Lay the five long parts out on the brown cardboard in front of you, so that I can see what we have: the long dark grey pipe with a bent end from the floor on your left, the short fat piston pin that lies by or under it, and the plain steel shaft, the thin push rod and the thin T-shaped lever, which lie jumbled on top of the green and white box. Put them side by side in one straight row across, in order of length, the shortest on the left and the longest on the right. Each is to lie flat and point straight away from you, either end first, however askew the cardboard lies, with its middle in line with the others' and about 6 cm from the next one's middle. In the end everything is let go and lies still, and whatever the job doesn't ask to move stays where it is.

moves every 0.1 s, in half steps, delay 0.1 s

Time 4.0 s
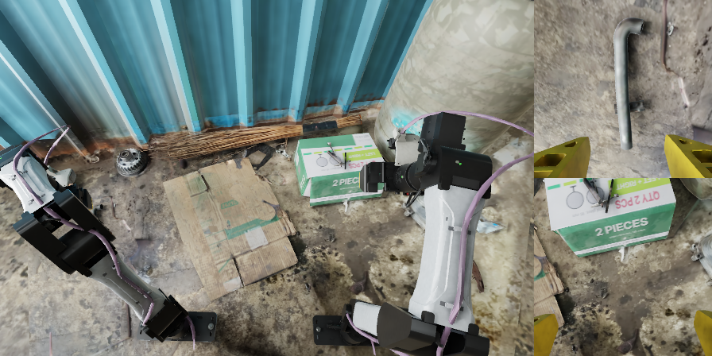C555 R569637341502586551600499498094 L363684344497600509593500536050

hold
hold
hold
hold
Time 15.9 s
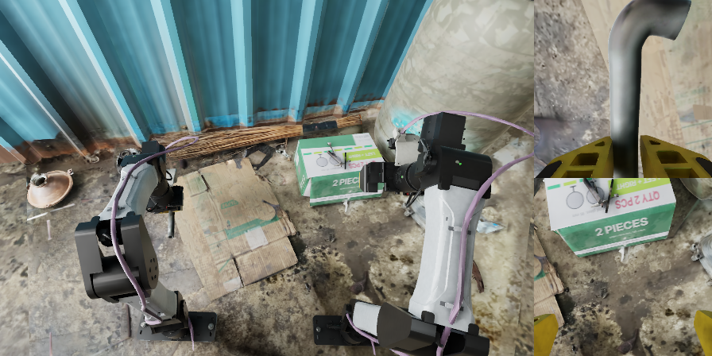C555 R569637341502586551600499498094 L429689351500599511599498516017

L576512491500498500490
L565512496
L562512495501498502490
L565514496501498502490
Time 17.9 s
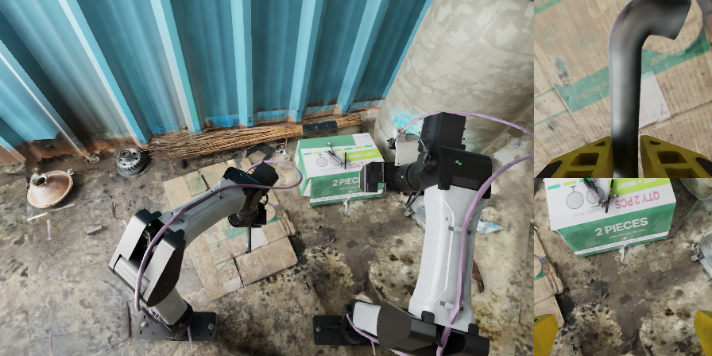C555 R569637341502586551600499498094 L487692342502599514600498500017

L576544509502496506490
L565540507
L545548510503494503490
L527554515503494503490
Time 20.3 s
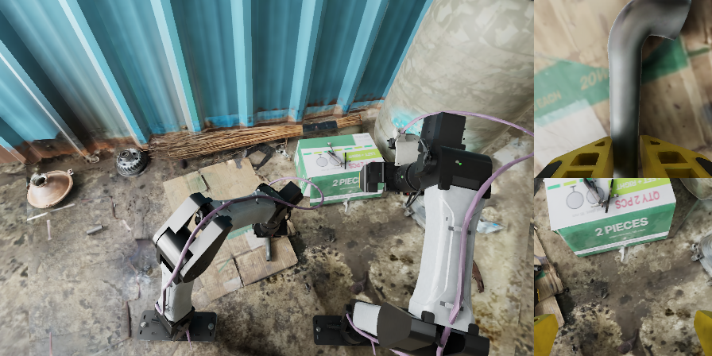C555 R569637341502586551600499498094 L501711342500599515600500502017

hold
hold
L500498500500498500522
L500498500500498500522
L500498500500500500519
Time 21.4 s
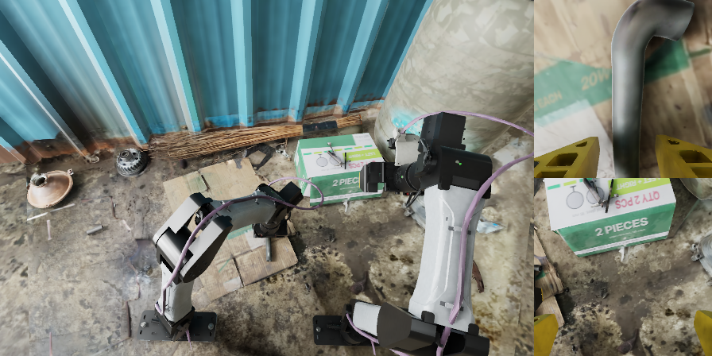C555 R569637341502586551600499498094 L501711342499599515600500502038

L485364506
L457376504503504497500
L428408498500510500500
L400448492496512506500
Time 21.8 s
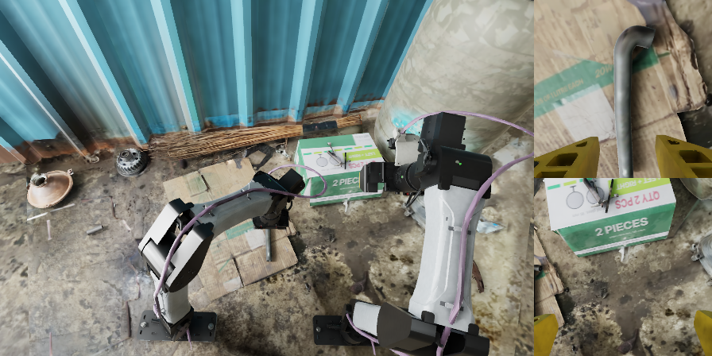C555 R569637341502586551600499498094 L500694344503598519600497501038

L422478488492512507500
L426488486491520506500
L427488488493526503500
L413484491494530500500
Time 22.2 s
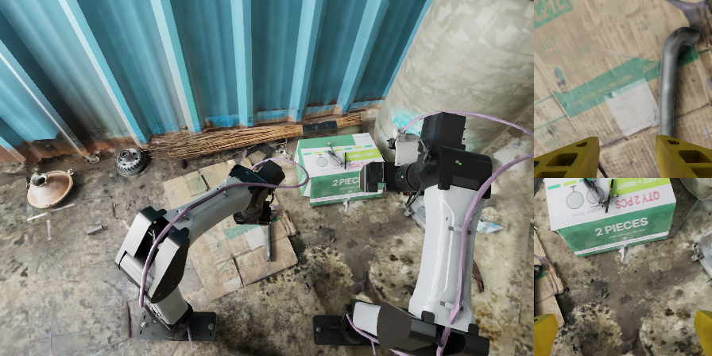C555 R569637341502586551600499498094 L487691344500599517600501497038

L433480494495524498500
L438482494497528497500
L434488491495532498500
L420492488495536498500
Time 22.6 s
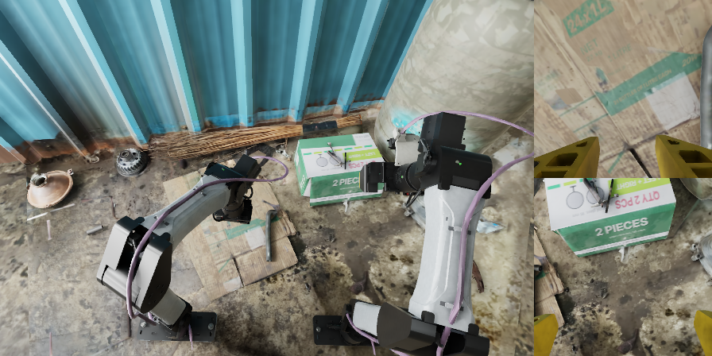C555 R569637341502586551600499498094 L475689344500599516599502488038

L437490493497528497500
L441490491497532497500
L439492492497534497500
L425494491494536496500
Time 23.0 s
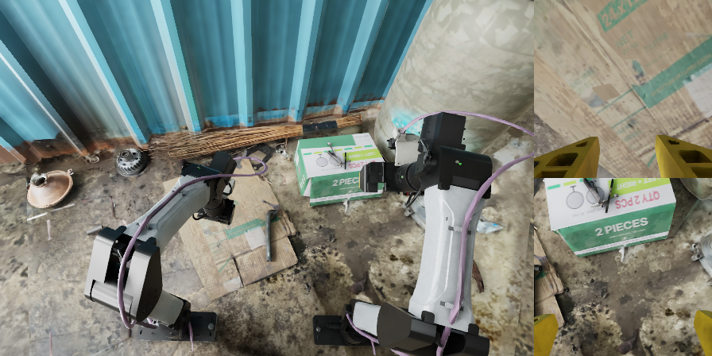C555 R569637341502586551600499498094 L463688344500599514597503477038

L441492491496530495500
L443492492496532495500
L441494491498536494500
L427494490496538495500
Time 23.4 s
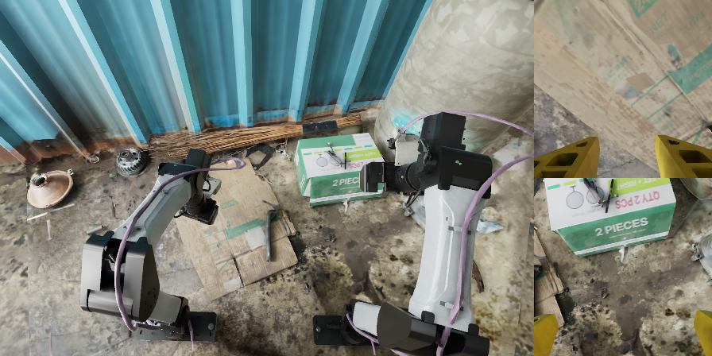C555 R569637341502586551600499498094 L451688344500599512594504467038

L444494490498530494500
L449494490498534494500
L444494494500536494500
L429496496500536494500
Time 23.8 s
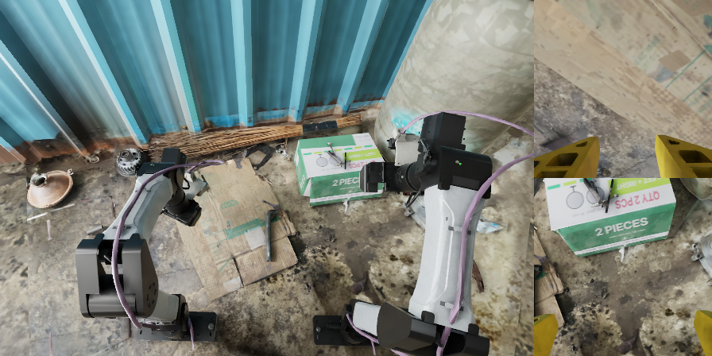C555 R569637341502586551600499498094 L439688344501599510590504456038

L445494498500530494500
L449496503500534494500
L445496507499536492500
L428496509499536492500
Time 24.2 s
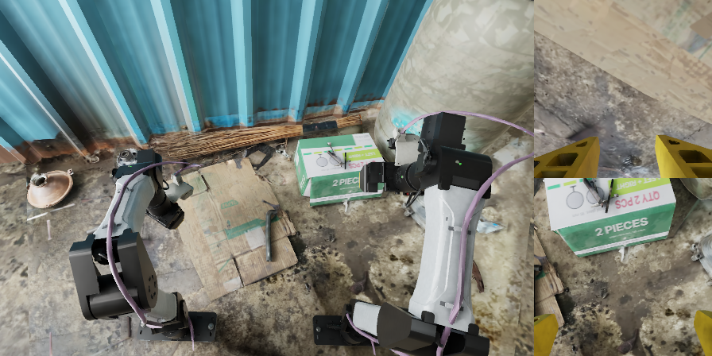C555 R569637341502586551600499498094 L428689342501600508584503446038

L443494507502528493500
L447496508502532493500
L445496507502534493500
L428498509502536493500
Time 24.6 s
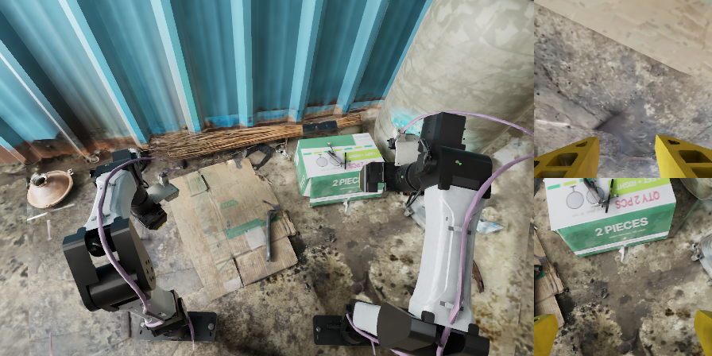C555 R569637341502586551600499498094 L416689342502600506578502437038

L442498506502528493500
L446500506502530493500
L442500506502532493500
L428504507502534493500
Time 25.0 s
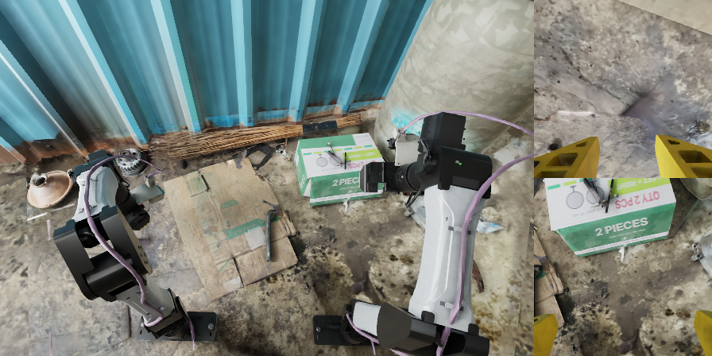C555 R569637341502586551600499498094 L405690343502600505570502428038

L441502504502526493500
L445504502502530493500
L441506504502532493500
L427510505500534494500
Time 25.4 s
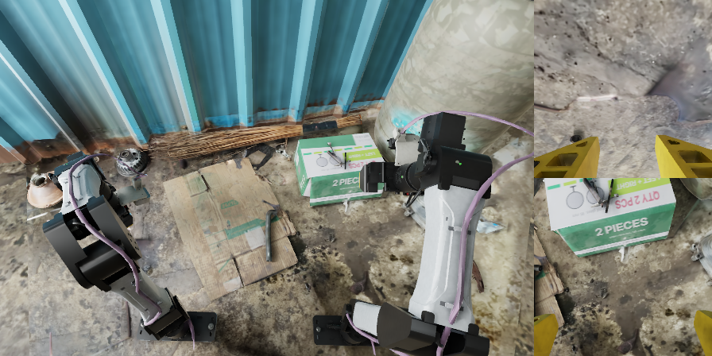C555 R569637341502586551600499498094 L394692343502600504561501421038

L442508501500526494500
L446512500500524494500
L442514499500524494500
L425520501500522494500
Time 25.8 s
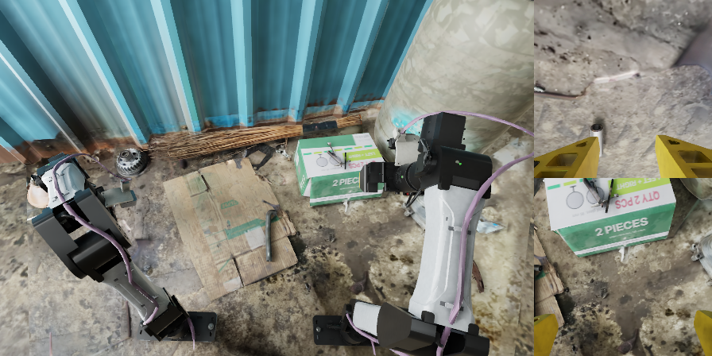C555 R569637341502586551600499498094 L383694344503600503552501414038

L440518496500516494500
L448528495500512494500
L454534497500510494500
L447542502502508493500
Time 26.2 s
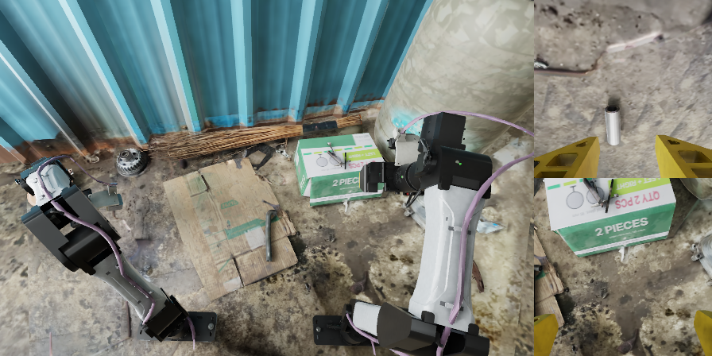C555 R569637341502586551600499498094 L373698343503600502547500411038

L451538500502506493500
L468538500502504495500
L484534504505504496500
L494532507506504498500
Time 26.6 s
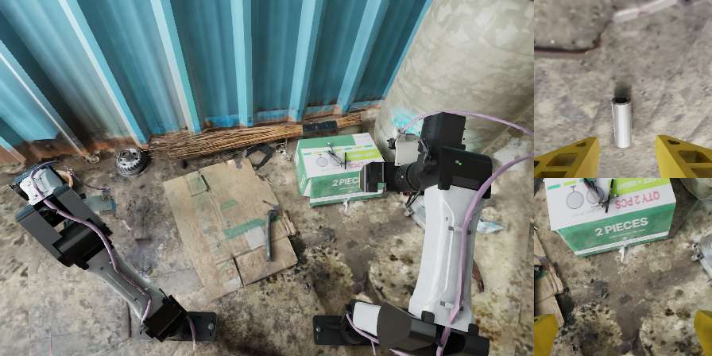C555 R569637341502586551600499498094 L366704343504600500545498411038

L497536503505502496500
L502538499502502493500
L501536497502502493500
L503528497502502493500
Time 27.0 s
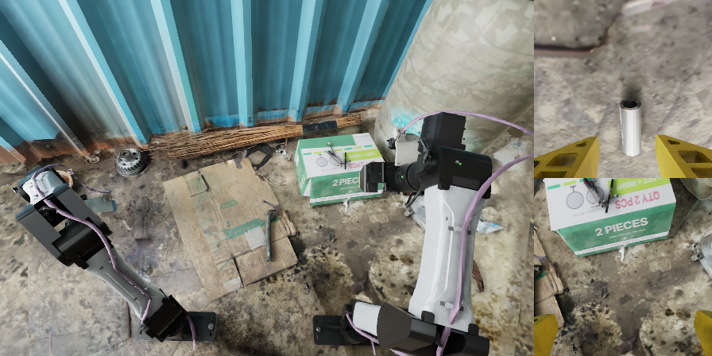C555 R569637341502586551600499498094 L365708344503600502544500410038

L505528496502500493500
L505528496502500493500
L505532496501500491500
L505530496501500491500
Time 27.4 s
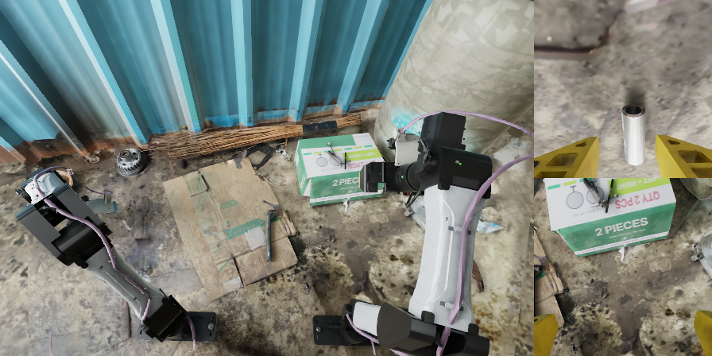C555 R569637341502586551600499498094 L364710344502600502544501410038

L507524495501500491500
L506518493501500491500
L506514493501500491500
L506514493501500491500
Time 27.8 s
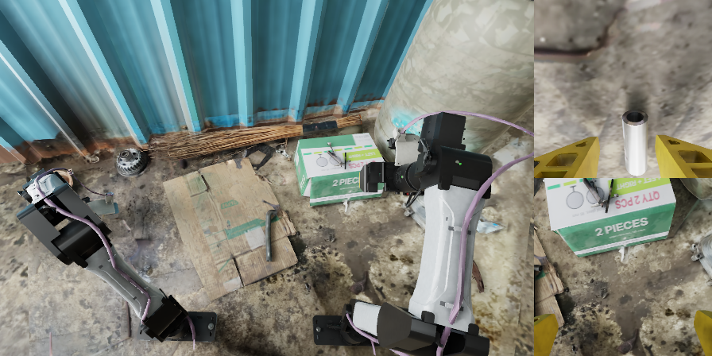C555 R569637341502586551600499498094 L364711344502600502544501410038

L506514493501500491500
L507512495502500493500
L508508499502500493500
L509502501
L507500502
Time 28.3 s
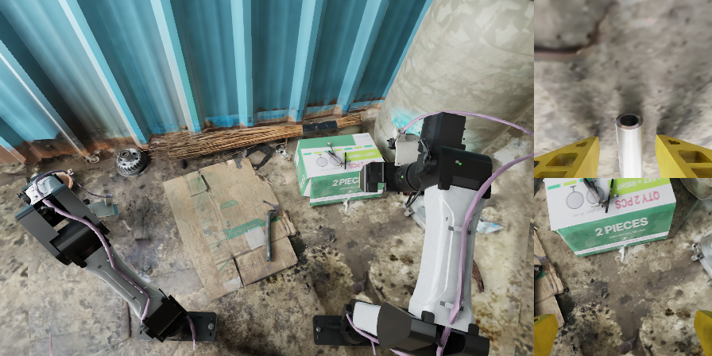C555 R569637341502586551600499498094 L364713343505600502544500410038

L504500500
hold
hold
hold
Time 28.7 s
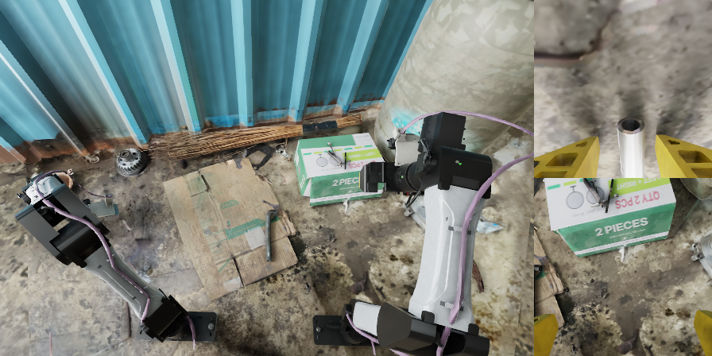C555 R569637341502586551600499498094 L365713344506600503544500410038

hold
hold
hold
hold
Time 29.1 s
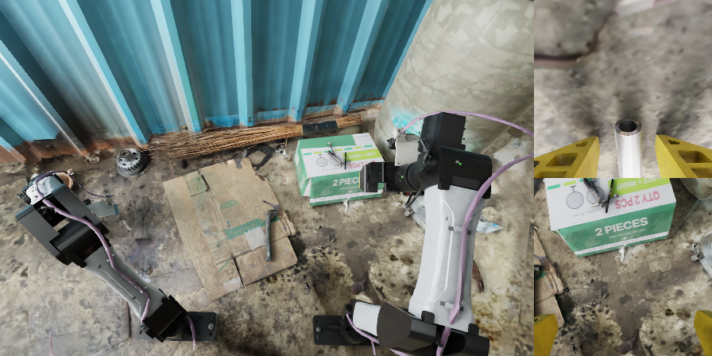C555 R569637341502586551600499498094 L365713344506600502544499410038

L498498501501500502462
L498498501501500502462
L498498501501500502483
L498498501501500502486
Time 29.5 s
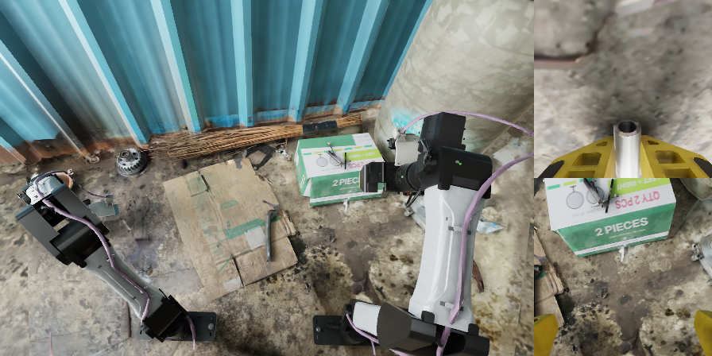C555 R569637341502586551600499498094 L365713344506600502544499410015

L498498501501500502486
L498498501501500502486
L498488501
L498478501
L498444501
L498410501
L495412504
L495428504
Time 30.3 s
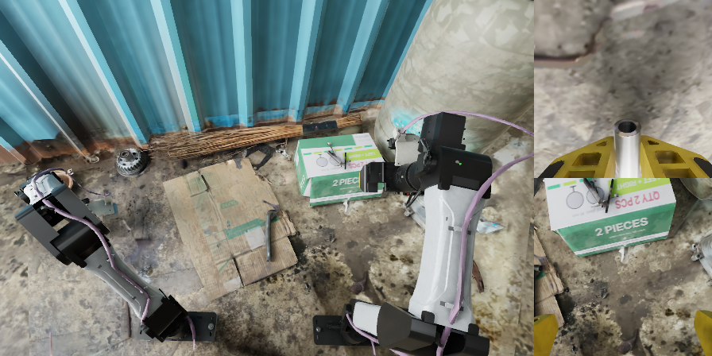C555 R569637341502586551600499498094 L365710343508600501544498410015

L502450499
L501464497
L498466501
L495466504
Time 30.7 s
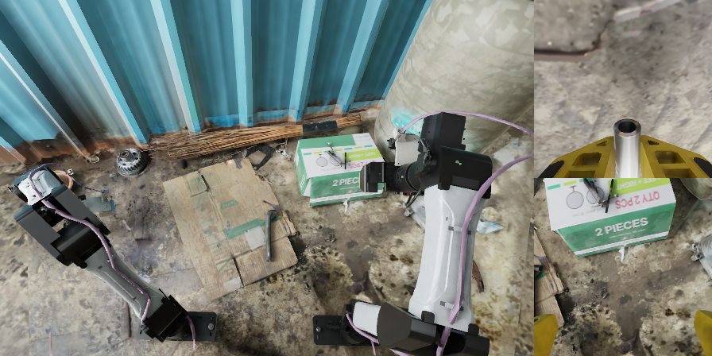C555 R569637341502586551600499498094 L366706343508600501544497410015

L495468504504500505490
L493474505504500505490
L495484504
hold
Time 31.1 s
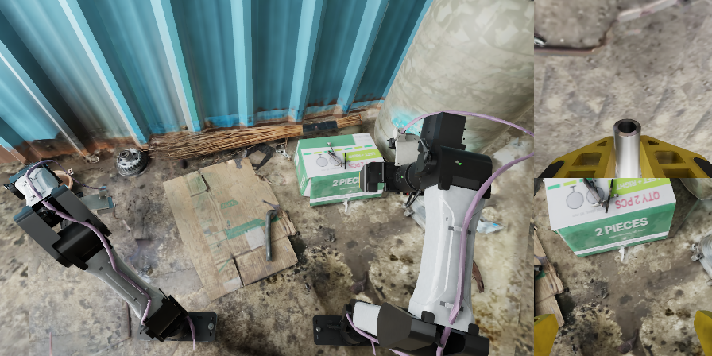C555 R569637341502586551600499498094 L365702344506600502544500410015

L500504500
L500506500
L500506500
L498504501
L498504501
L500504500
L500504500
L500504500
L500504500
L500504500
L500504500
L500504500
L500504500
L500504500
L500504500
L520496501500498500490
L541486501500494500490
L568478499500484500490
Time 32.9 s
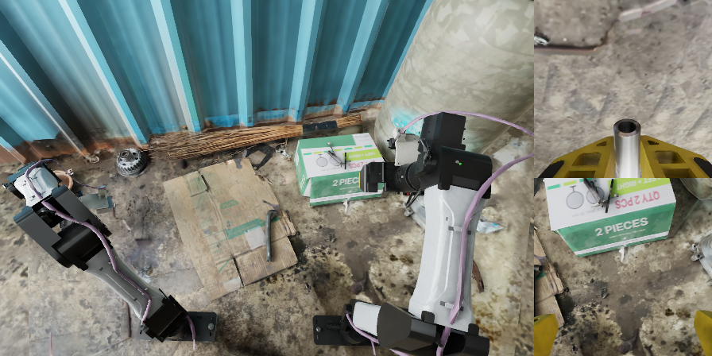C555 R569637341502586551600499498094 L366702343506600502545499410015

L584462501501472502490
L578454508504470505490
L576458509504462505490
L579470505503458503490
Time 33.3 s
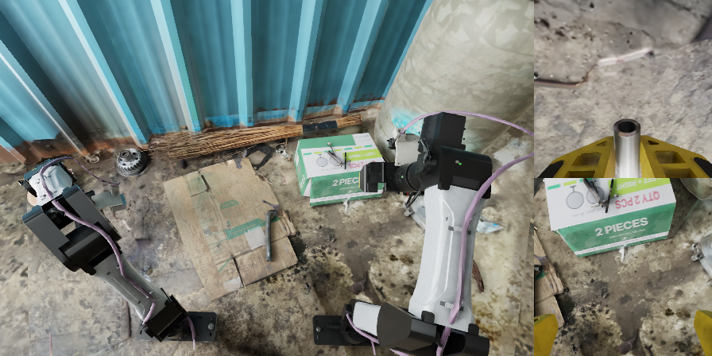C555 R569637341502586551600499498094 L378698343507600502553498415015

L576480502503460501490
L581480503503458501490
L581478505503454503490
L574482503503458503490
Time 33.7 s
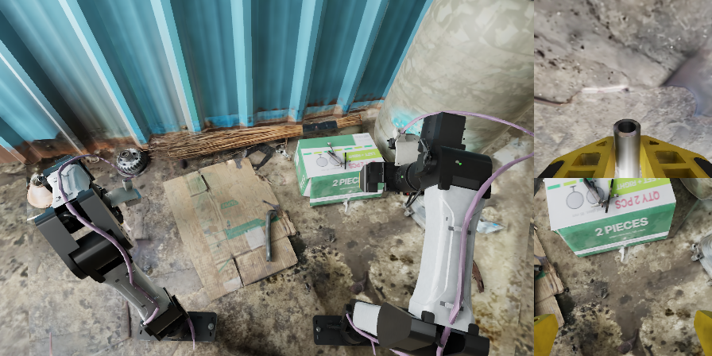C555 R569637341502586551600499498094 L390695343506600502566497425015

L577484504503456503490
L579486503503454503490
L572490502503456501490
L576490502503456503490
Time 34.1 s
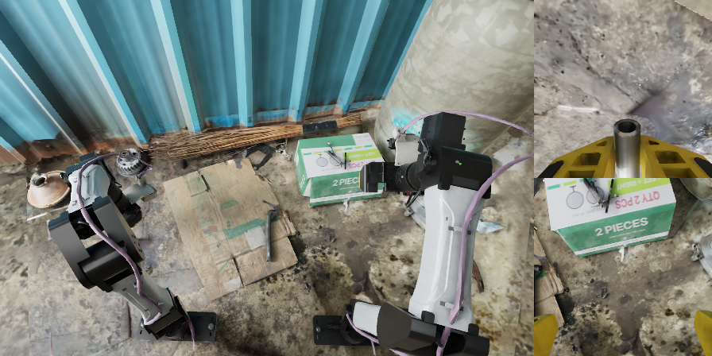C555 R569637341502586551600499498094 L403693343505600503578497438015

L577494500503452503490
L573496499503456503490
L575498500503454503490
L574500503503452503490
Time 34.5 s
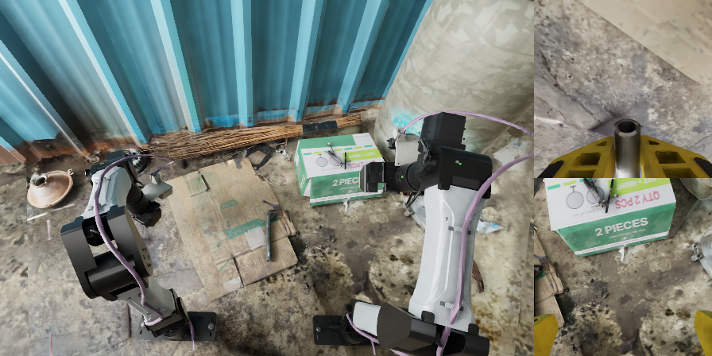C555 R569637341502586551600499498094 L416693343505600503588497453015

L569502501503454503490
L571506500504454505490
L571512500504450505490
L565512502504454505490
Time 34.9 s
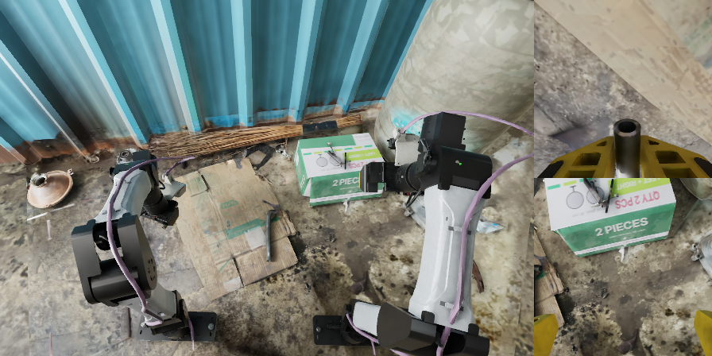C555 R569637341502586551600499498094 L428694343504600503595497469015

L562528504504456505490
L556538506506456504490
L553546505506460504490
L533534506506468504490
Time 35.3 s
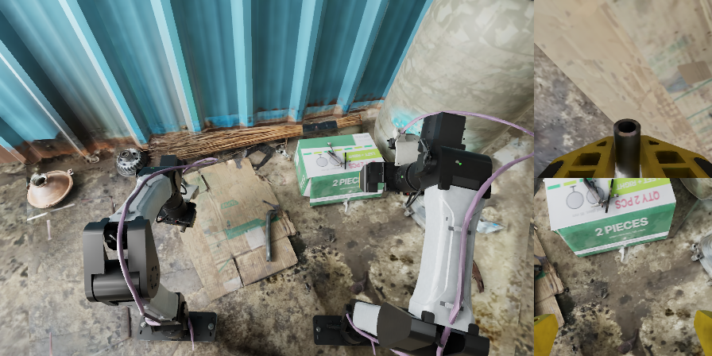C555 R569637341502586551600499498094 L439698342504600503599497486015

L513536512509476505490
L500542511507484506490
L498548505504490505490
L496544506502494506490
